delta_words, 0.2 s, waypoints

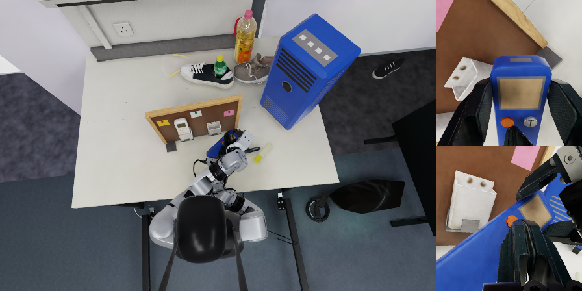R 20 886 287, 20 -11 97, 91 -35 -23, 0. L 47 882 324, -9 61 79, 72 59 -37, 46. Camera 1004, -1 95 31, 100 1 0

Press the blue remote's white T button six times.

R right 6 down 1 near 5 tipaway 1 L close 46
